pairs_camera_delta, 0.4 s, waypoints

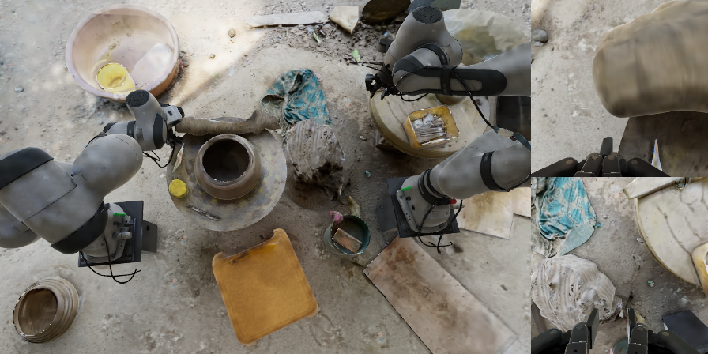R 404 -294 1050, 2 30 95, 98 20 -8, 35. L -381 -131 1195, -1 29 96, 97 24 -7, 0. Camera 1448, -2 -30 -95

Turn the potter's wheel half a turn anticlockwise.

R: position x=+0 y=+0 z=+0 grip=-1 | L: position x=+0 y=+9 z=-3 rotation rx=-0.6 ry=+1.1 rz=-0.2
